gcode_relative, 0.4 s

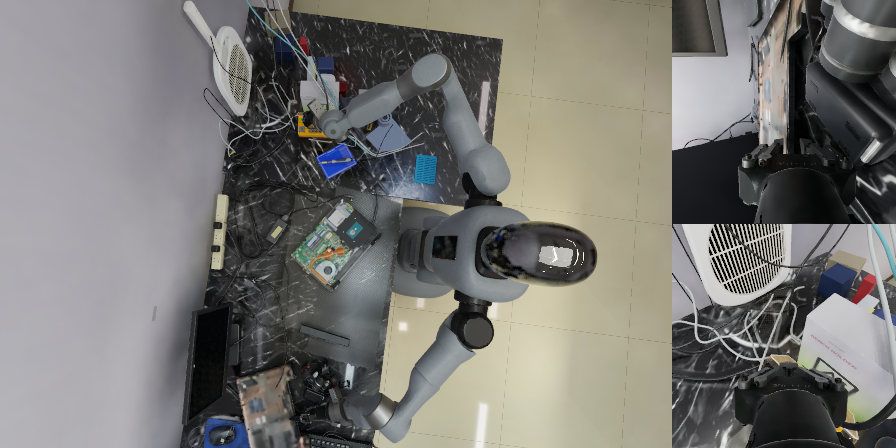R 626 -496 112, 50 -41 -76, -64 -77 0, 0. L 496 771 27, 82 42 -38, -40 -4 -92, 26. Camera 415 42 1419, 1 -7 -100, -99 -14 0

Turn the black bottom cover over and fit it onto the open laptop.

T1 G91 G1 X-28.6 Y30.9 Z-29.6
T2 G91 G1 X0.0 Y0.0 Z0.0 A0.0 B0.0 C0.0 S27.0
